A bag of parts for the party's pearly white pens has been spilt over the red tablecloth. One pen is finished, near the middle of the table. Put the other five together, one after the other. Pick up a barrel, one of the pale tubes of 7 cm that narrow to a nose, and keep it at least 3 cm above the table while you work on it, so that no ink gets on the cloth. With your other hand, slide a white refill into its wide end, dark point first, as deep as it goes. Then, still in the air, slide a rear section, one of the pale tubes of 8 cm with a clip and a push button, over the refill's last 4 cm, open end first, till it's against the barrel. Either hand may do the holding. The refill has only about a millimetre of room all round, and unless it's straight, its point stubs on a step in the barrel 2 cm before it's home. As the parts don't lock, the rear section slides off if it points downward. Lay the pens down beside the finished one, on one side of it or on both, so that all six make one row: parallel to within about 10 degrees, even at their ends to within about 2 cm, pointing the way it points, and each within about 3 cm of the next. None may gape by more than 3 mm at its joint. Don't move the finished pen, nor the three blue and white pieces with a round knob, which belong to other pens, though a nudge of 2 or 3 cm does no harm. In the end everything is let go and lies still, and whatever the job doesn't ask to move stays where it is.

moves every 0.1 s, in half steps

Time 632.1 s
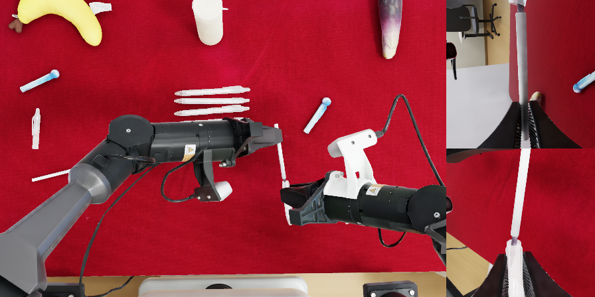C587 R521671239432573506572564525010 L518670261592539509462592491004

L502496494
L502498496
L502498496
L502496498
hold
hold
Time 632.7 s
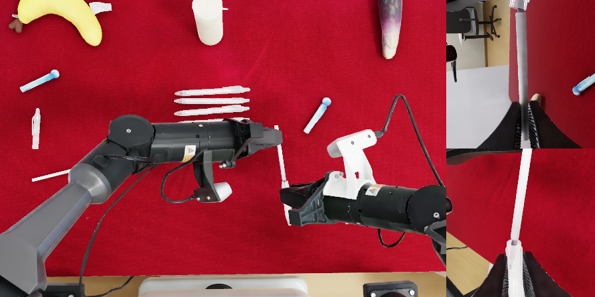C587 R521671239432573506572565526010 L518670260592539508462592491004

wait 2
L504494498504502498496
L506490495510504499496
L507492493510504499496
L505494492508504501496
L503498492
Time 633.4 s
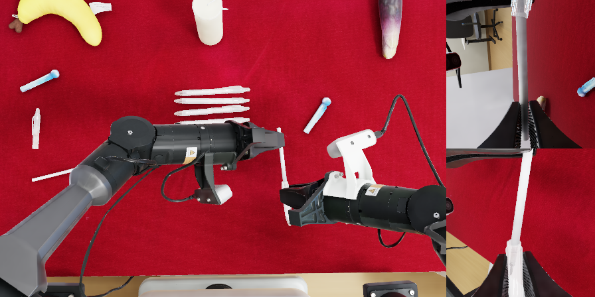C587 R521671239432573506572565526010 L519670259592539507462592495004

L503500492
L503500488
L503502486
L503502486502498500496
L503502484
